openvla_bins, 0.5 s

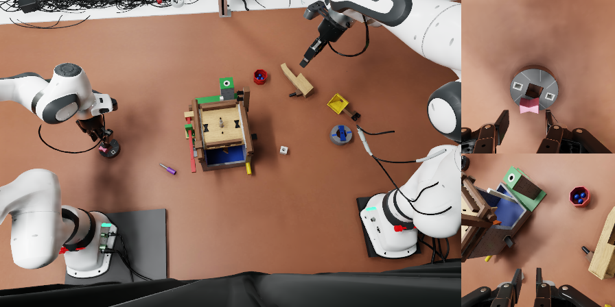R 254 -311 1074, -43 55 72, 52 -50 69, 22. L -489 -47 1183, -9 55 83, 91 39 -16, 48. Camera 1171, -1 -35 -94

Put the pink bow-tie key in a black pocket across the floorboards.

128 128 128 127 128 128 62 128 128 128 128 128 128 139
